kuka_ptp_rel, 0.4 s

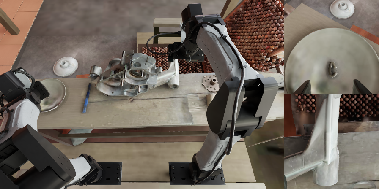R joints 7 109 102 -64 2 6, 433 -157 168, 32 1 -95, 0 -100 -1, 88. L joints 41 81 47 -9 4 3, 303 453 132, 60 44 -67, 59 -80 0, 39. Camera -7 6 696, 46 1 -89, 0 -100 -1

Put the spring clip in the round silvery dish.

R: GRIP(88.0)
L: PTP_REL {A1 0.14, A2 -1.03, A3 0.53, A4 -2.63, A5 0.06, A6 0.13}
L: GRIP(39.6)
